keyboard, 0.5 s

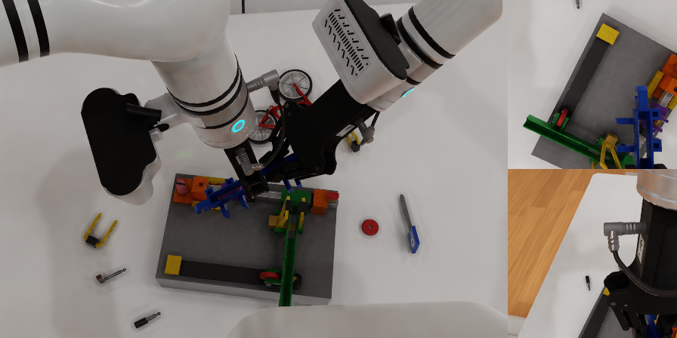R 23 561 267, -62 74 -26, -35 3 94, 14. L -1 571 258, 18 98 4, -36 3 93, 18. Camera 753, 0 91 43, 100 0 0

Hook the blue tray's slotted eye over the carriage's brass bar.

R> d1 f1 x14 L> d1 f4 x18
